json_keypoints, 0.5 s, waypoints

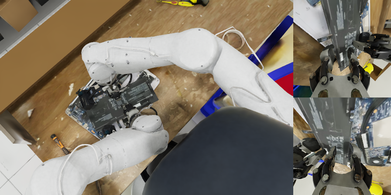R 441 -51 48, -24 8 -97, 92 -29 -26, 39. L 363 -34 55, 56 -1 -83, 78 -33 53, 38. Camera 206 14 1002, 15 -15 -98, -70 -71 0
{"right": {"points": [469.9, -60.4, 164.0, 413.6, -42.9, 55.5, 467.7, -59.7, 40.5]}, "left": {"points": [295.8, -32.5, 154.8, 385.9, -43.5, 71.0, 340.4, -24.1, 39.9]}}

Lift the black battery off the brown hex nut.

{"right": {"points": [435.3, -76.3, 166.1, 387.0, -39.6, 58.8, 430.3, -71.7, 43.1]}, "left": {"points": [291.7, 3.3, 160.7, 373.1, -38.7, 78.3, 339.1, -6.6, 47.4]}}
